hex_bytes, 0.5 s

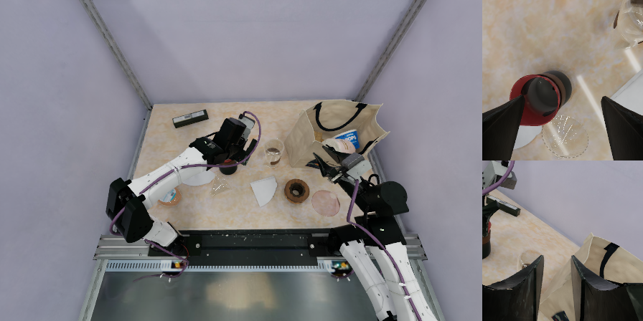R 220 526 326, -58 -20 79, 80 -36 49, 30. L -42 674 438, 27 69 67, 86 15 -50, 86. Camera 854, -3 87 50, 100 3 0

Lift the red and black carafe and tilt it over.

800800800800800800A747D07E08238017DC807000
